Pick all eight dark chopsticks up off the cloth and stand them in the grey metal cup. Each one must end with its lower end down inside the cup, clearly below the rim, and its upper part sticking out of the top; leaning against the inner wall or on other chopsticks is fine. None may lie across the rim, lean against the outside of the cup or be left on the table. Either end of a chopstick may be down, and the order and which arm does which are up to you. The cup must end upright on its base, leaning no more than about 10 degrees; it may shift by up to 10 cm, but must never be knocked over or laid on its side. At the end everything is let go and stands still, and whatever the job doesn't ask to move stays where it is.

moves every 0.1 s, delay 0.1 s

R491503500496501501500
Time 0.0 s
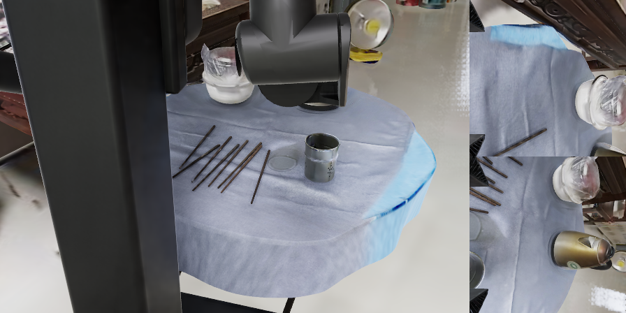C531 R536624525513558580599499485108e513553396 L430653557535560572589502455108e377563448

R482507499491502502500
R472509502489502504500e509516512
R468512504488503504500e510523517
R471510505491501503500
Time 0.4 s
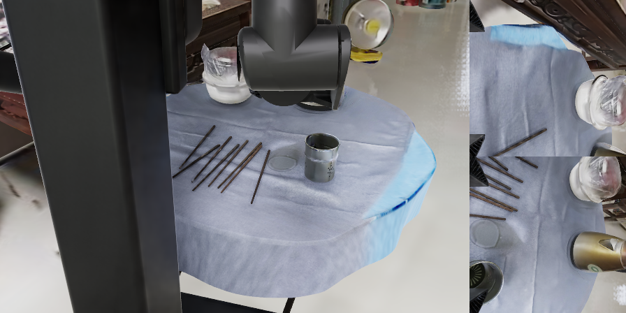C531 R529629523514570570598500481108e513557399 L430653557535560572589502455108e377563448

R471511506492501503500
R471517503489502503500
R469517504490502504500e492526528
R470518505490503504500e492524530
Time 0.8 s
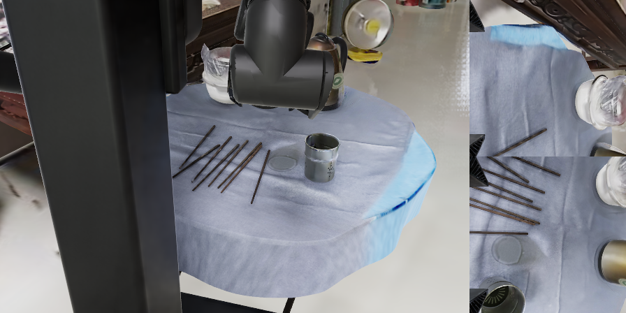C531 R518636523513581558598501478108e510566407 L430653557535560572589502455108e377563448

R473521503488502503500
R474518505490502503500
R478515505491503503500
R481513502491502503500
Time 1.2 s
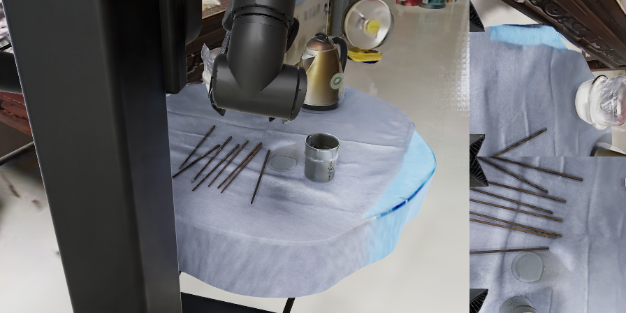C531 R507644523511589543597501474108e504575419 L430653557535560572589502455108e377563448

R490511503493501502500
R493510503494501501500
R495508502495502501500
R497504502
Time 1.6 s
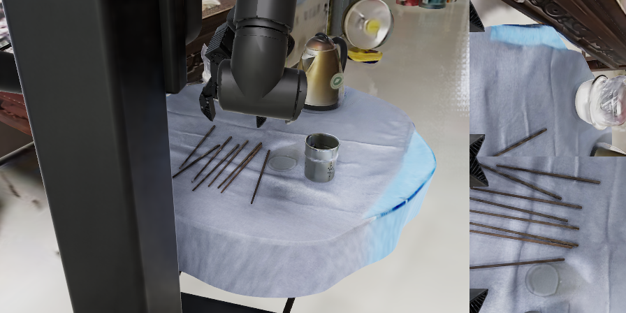C531 R501648523509594534596501472108e506579427 L430653557535560572589502455108e377563448

R498504501497501500500
R496505500494501501500e510508516
R496505502493501502500e511509521
R499506503493502501500
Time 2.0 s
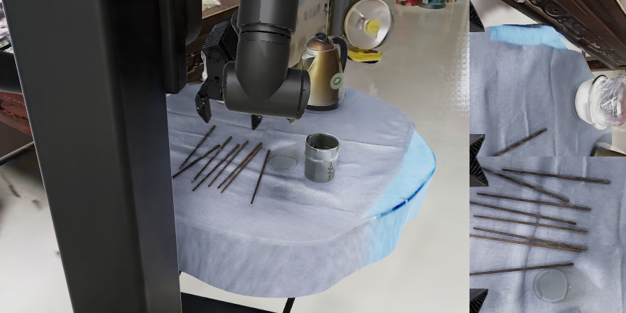C531 R499650523507596527596501471108e508582432 L430653557535560572589502455108e377563448

R498506502493502501500
R497503502496501501500
R501501502
Re505500500
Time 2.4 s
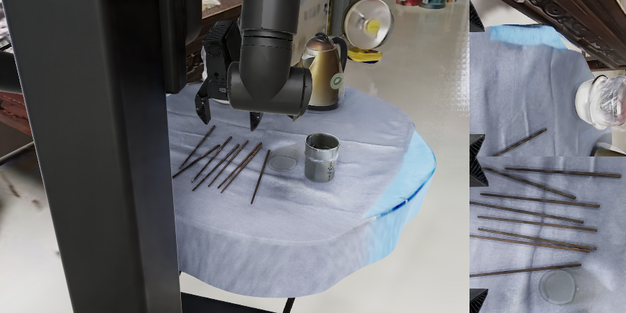C531 R498652523507598520595500469108e509584438 L430653557535560572589502455108e377563448

hold
hold
hold
hold
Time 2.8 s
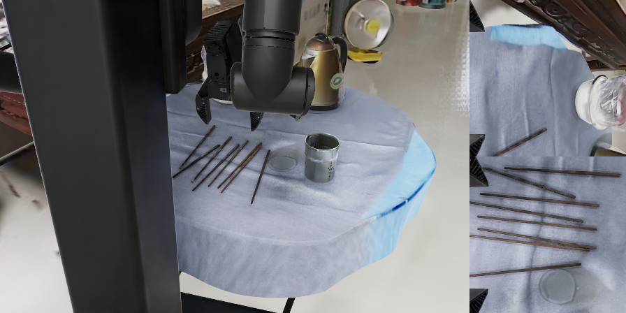C531 R499652523507598520595500469108e511584439 L430653557535560572589502455108e377563448

R506505510501501500460
R513510520501503500460
R520516525502503499463
R521519526502503499480e533504520
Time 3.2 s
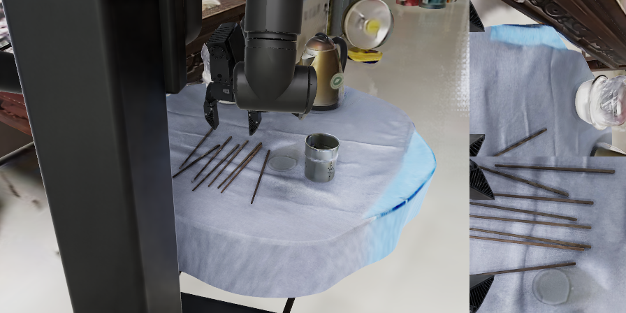C531 R501655528506598521594501467079e513585442 L430653557535560572589502455108e377563448

R521520524501503498494e536503521
R519523522501502498500
R515525521501502499500
R514525517501503499500
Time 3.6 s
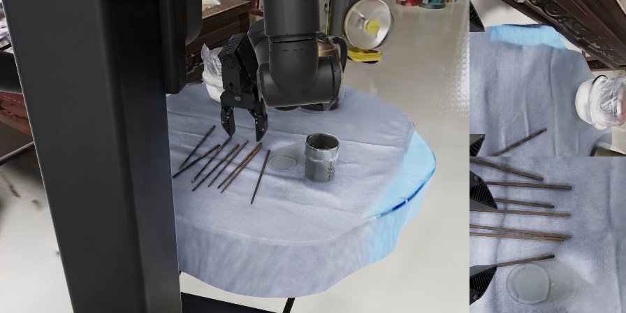C531 R508664537509597522593500463067e523586449 L430653557535560572589502455108e377563448

R509515511e521498512
R506514506e522498510
R507516505
R504516504500501499500
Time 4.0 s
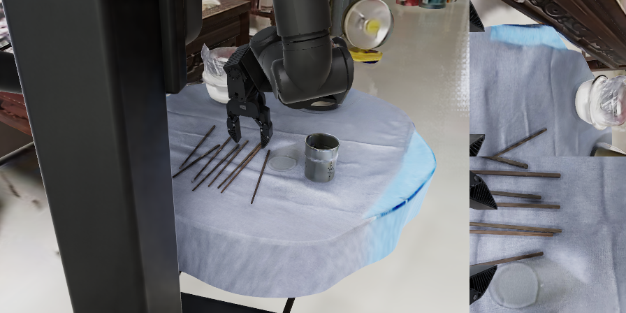C531 R511671542510597523592500461067e529586454 L430653557535560572589502455108e377563448

R504512503
R502510503e512498506
R501508503e514497506
R504507502501500499500
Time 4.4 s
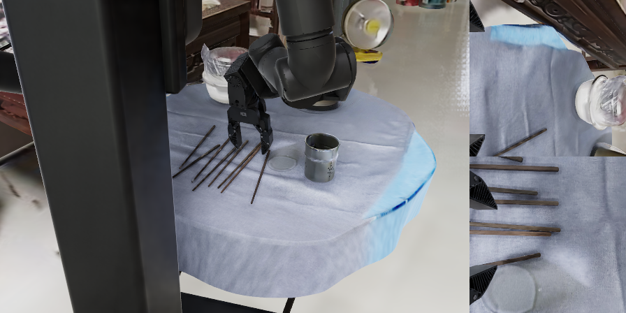C531 R512676543510597523591500459067e531585457 L430653557535560572589502455108e377563448

R502507502
R503508501
R503507502
R501503502e507498504
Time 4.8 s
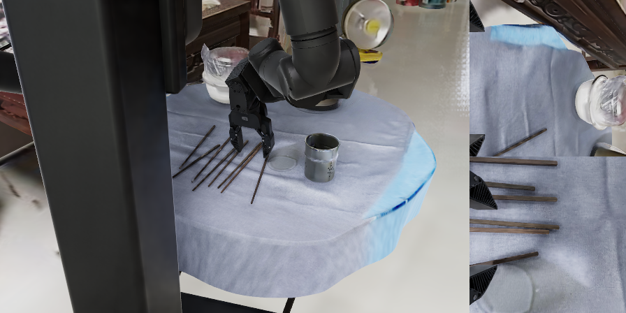C531 R513679544510597523591500459067e532585458 L430653557535560572589502455108e377563448

Re507498503
R503500500
R502500499
hold
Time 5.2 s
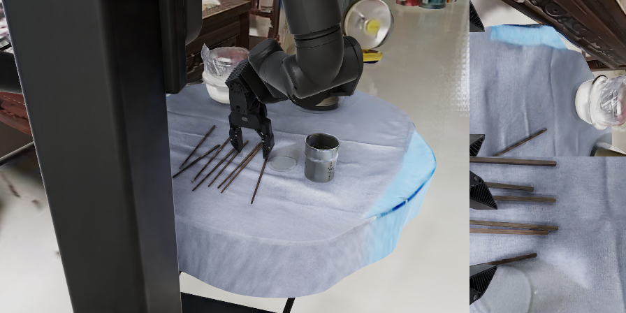C531 R513679544510597524591500460067e534585459 L430653557535560572589502455108e377563448

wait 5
R502502505
R504503508
R504503509
R502503508
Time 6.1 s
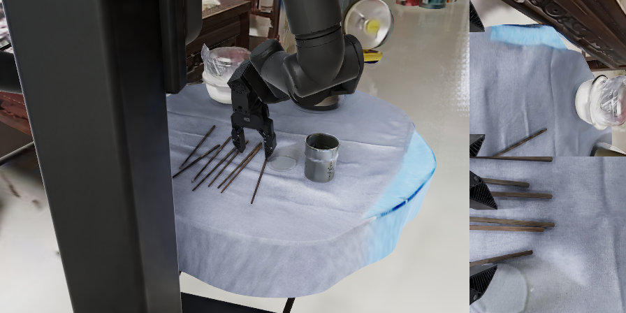C531 R515680546511597523591500459067e534585461 L430653557535560572589502455108e377563448

R501502505
R500504503e507498506
R499506501e507498506
R501508500
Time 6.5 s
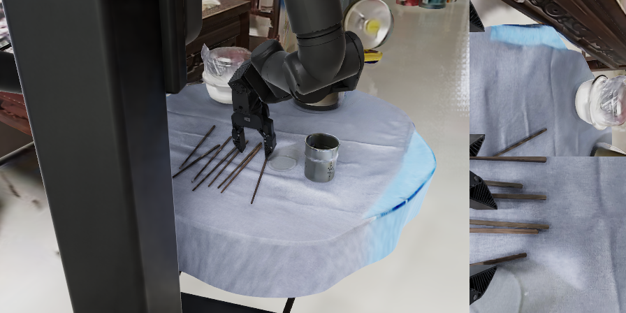C531 R514681547510597524591501459067e535584463 L430653557535560572589502455108e377563448

R500506500
R500503500
hold
hold
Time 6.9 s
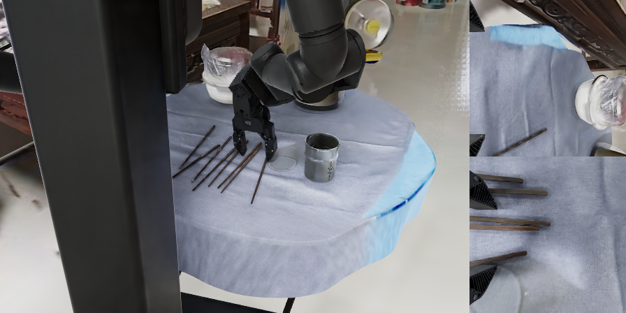C531 R515683547511597523591500459067e536584464 L430653557535560572589502455108e377563448

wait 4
R500498500500501500460
R500497500500501500460
R500497500500500500460
R500499500500500500461
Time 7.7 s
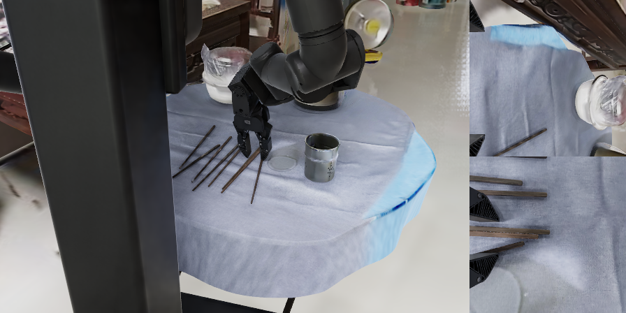C531 R515682547511597524591500459033e536584464 L430653557535560572589502455108e377563448

R501500499500500500473
R501500499500500500484
R503486499502501498484
R505472499505501497484
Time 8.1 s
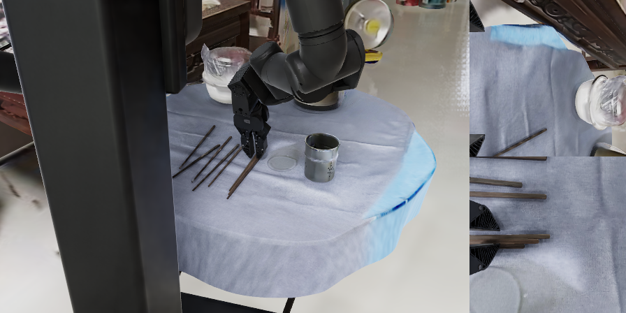C531 R514682548511597524591500459016e536584464 L430653557535560572589502455108e377563448

R509457501510502495490
R515448500513503493490
R518446499514503493490
R521447498514502492490
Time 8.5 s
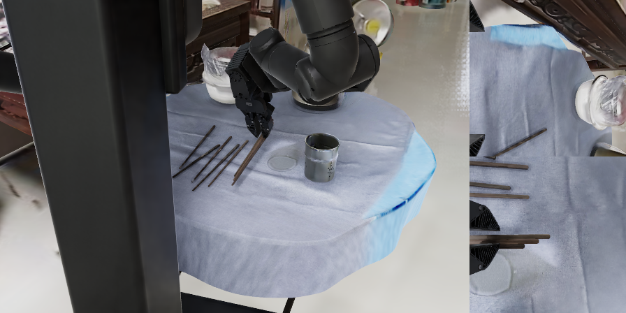C531 R518666548519592535590498456016e539583454 L430653557535560572589502455108e377563448

R525449499514502492490
R527450499514503492490
R531451499514503492490
R532453499514503492490
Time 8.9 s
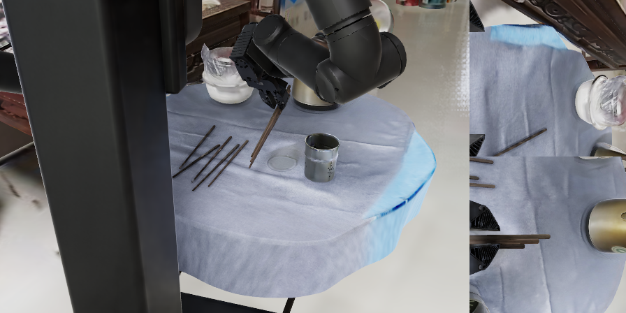C531 R530642549532578554588497452016e547578441 L430653557535560572589502455108e377563448

R536454498515503491490
R536456497516503491490
R537461495516503491490
R537465495515503491490
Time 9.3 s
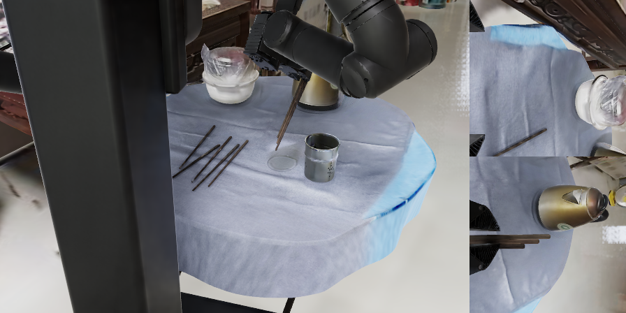C531 R543625549543561566585498447016e554572433 L430653557535560572589502455108e377563448

R536472493515503490490e503484476
R534475492516503490490e498488477
R524490489510503493490
R514497492505501496490
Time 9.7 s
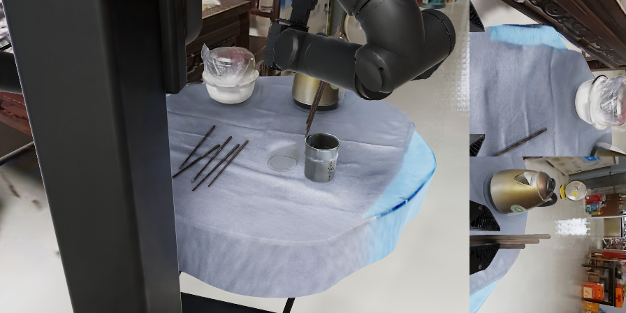C531 R559611547554535577582499443016e556565423 L430653557535560572589502455108e377563448

R509498495505501497490
R509497496504501497490
R507499497503501498490
R507497498504500498490
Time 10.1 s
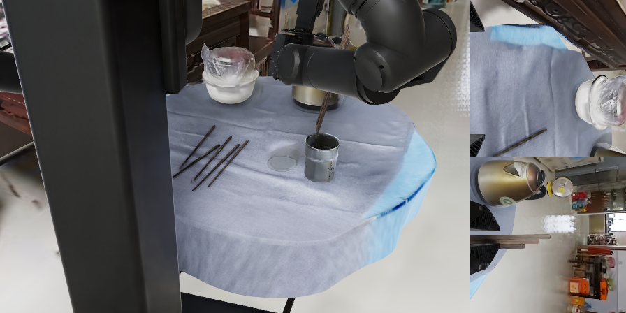C531 R563610545556528578581499442016e556564421 L430653557535560572589502455108e377563448

R507498497504501498490
R505499497502501498490
R503500499
hold
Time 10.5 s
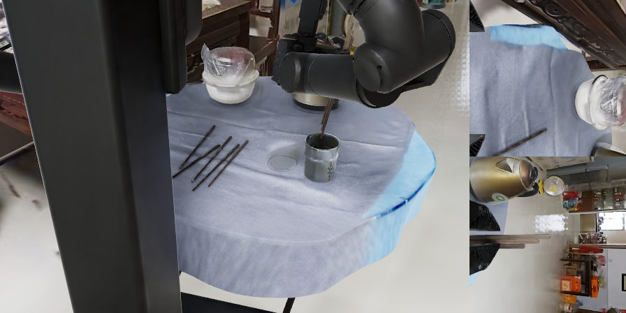C531 R565609544557523579581500441016e555564421 L430653557535560572589502455108e377563448

hold
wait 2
R500513499
R499527498
R497537497
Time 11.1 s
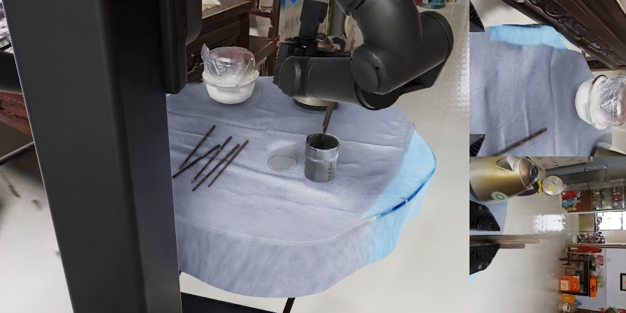C531 R565612544558522579581500441016e554565421 L430653557535560572589502455108e377563448

R496536497
R496531497
R497518499
R498514500
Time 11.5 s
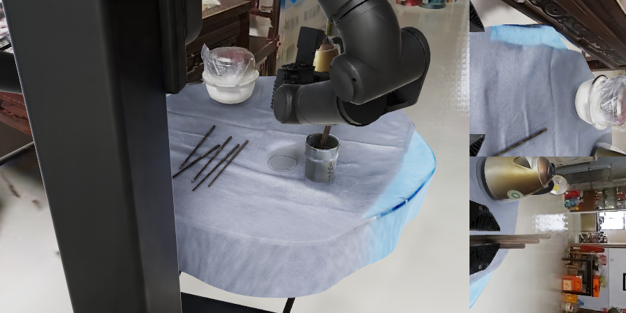C531 R565625543558523578581499441016e548570423 L430653557535560572589502455108e377563448

R498514500
R497516498
R497512499e489506502
R498509500e490505501
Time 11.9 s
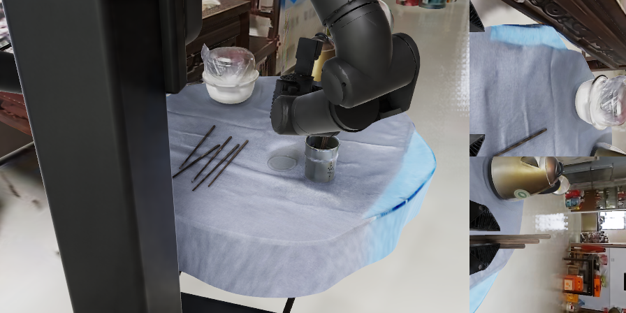C531 R564630542557523579581499441016e545572424 L430653557535560572589502455108e377563448

R500508499
R500508499
R499507500
R498507500
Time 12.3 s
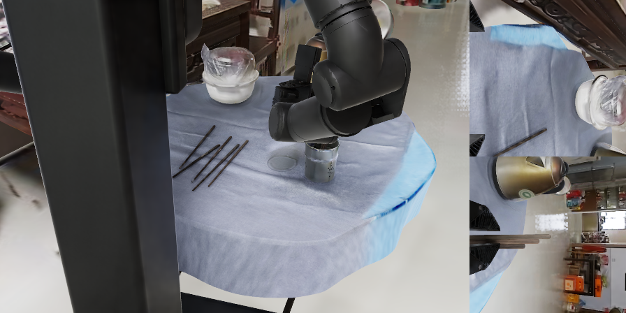C531 R564633542558523578581499441016e542574424 L430653557535560572589502455108e377563448

R498505500
R498503501
R498500501
R498500501
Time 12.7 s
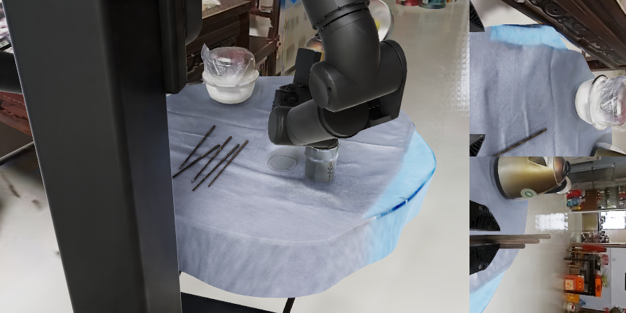C531 R564635542558523578581499441016e541574425 L430653557535560572589502455108e377563448

R498500501
R498500501
hold
hold
hold
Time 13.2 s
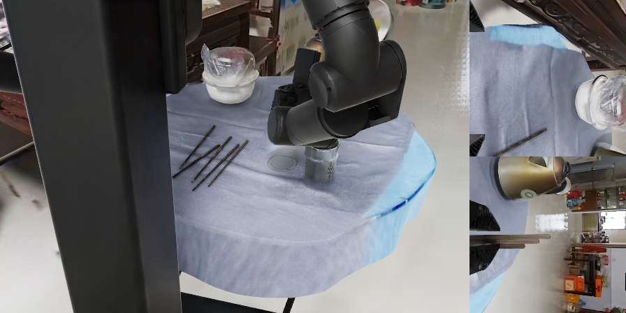C531 R563635542558523578581500441016e541574425 L430653557535560572589502455108e377563448

hold
R500500500500500500517
R499500499500500500517
R491498493498500502515
R483497487495499504506
R472502488490498506500
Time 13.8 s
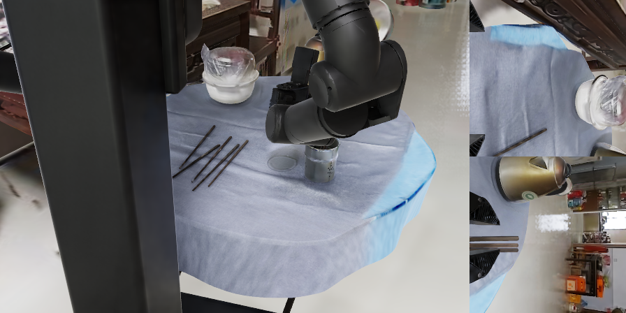C531 R561634541557525578581500441031e541574424 L430653557535560572589502455108e377563448

R466506492487498508500
R470503497490498507500
R471505501491499506500
R469511503490499506500
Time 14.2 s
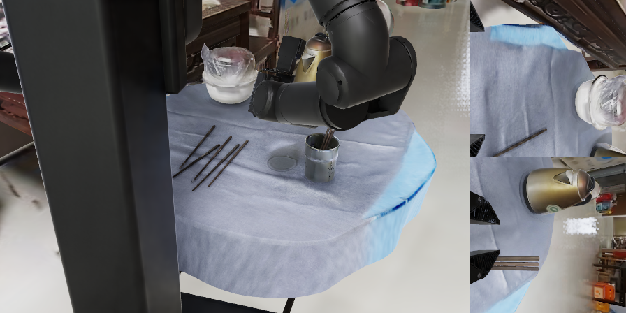C531 R549637538552542574582498443032e542571421 L430653557535560572589502455108e377563448

R464510507491498507500
R477505505495499504500e488507504
R478506507495500504500e485509506
R473513507492500505500
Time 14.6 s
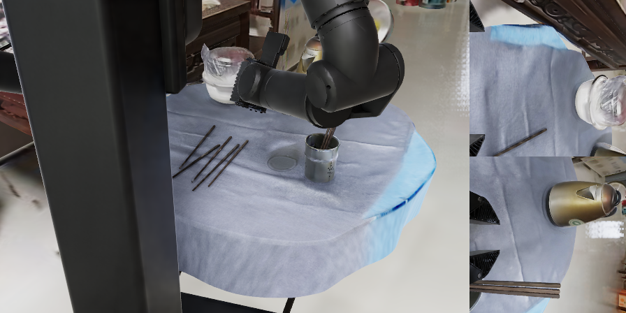C531 R538641539547554569583498445032e539574423 L430653557535560572589502455108e377563448

R468512511492499506500
R477507509495499504500
R479508509495499503500
R474514509493499504500
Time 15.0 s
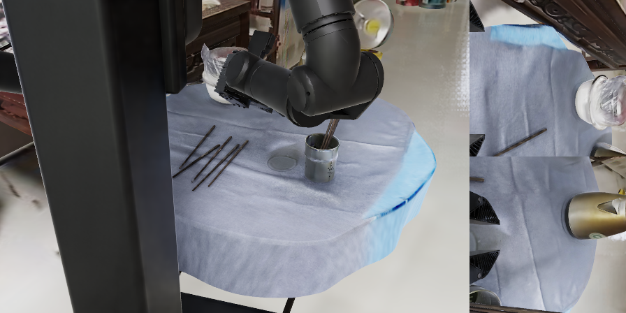C531 R527646542543564564584498446032e533578428 L430653557535560572589502455108e377563448

R469516512492499506500
R479510509495500504500
R481510510495500503500
R475517510492499504500
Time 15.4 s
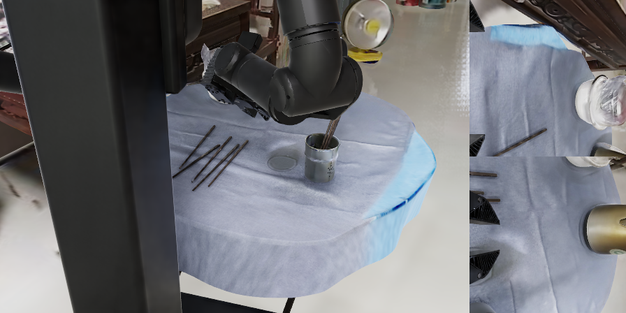C531 R517651546538572558585499447032e527582435 L430653557535560572589502455108e377563448

R470517514492499505500e491509531
R481511510495499503500e501506525
R482512512495498503500
R477518512492499505500
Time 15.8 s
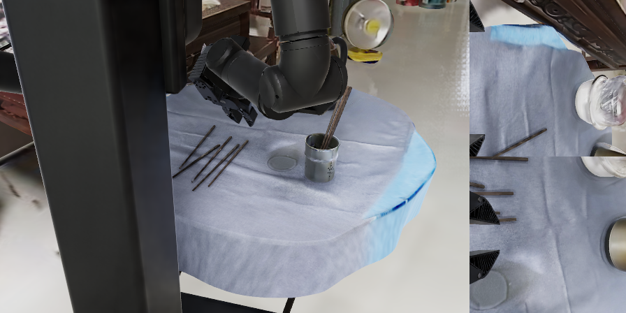C531 R507658550532580551586499448032e523585445 L430653557535560572589502455108e377563448

R473519514491499506500
R484512511494500503500e500502528
R486514511493500503500e504501532
R484519512492498504500
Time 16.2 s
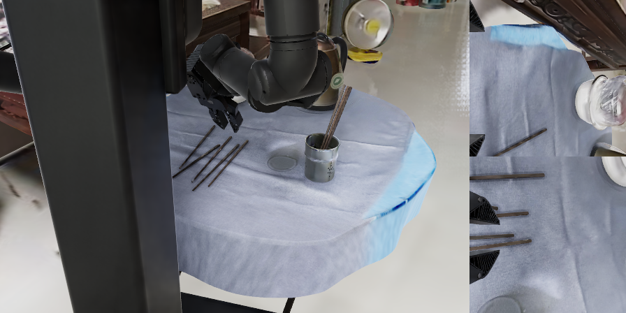C531 R498665554526587542586499449032e519587456 L430653557535560572589502455108e377563448

R482517513492498505500
R485514509493499504500
R492513508494500503500e506497528
R495513505494500503500e511496526
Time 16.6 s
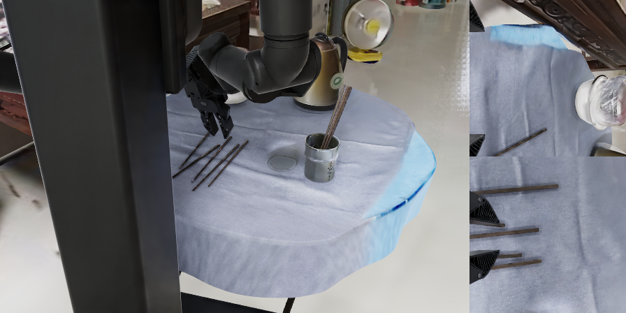C531 R490671557518593532587500451032e517586467 L430653557535560572589502455108e377563448

R502510506496499501500
R500508504497499501500
R497507502497499502500
R498507502497500502500e508496516
